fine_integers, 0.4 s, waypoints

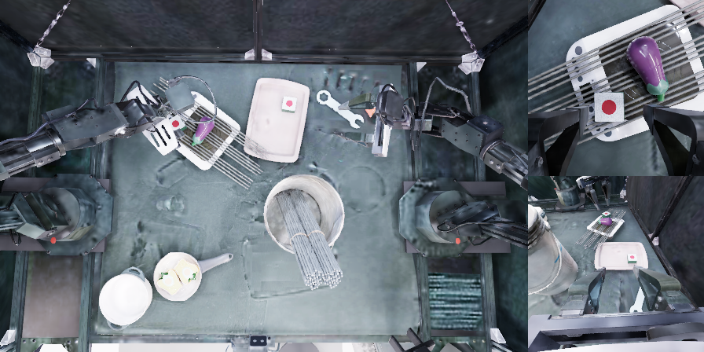R 217 -191 150, 14 87 -47, 99 -15 2, 52. L 219 203 101, 24 -25 -94, -84 -53 -8, 52. Camera 3 -2 882, 12 -2 -99, 1 -100 2
21684,-19070,15029,-16918,-14749,-10339,5160,21922,20313,10120,26163,-14683,5101,5240

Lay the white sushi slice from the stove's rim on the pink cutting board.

20499,-20003,15909,-16147,-14077,-10781,5220,22807,20785,10512,26338,-14327,3994,5240
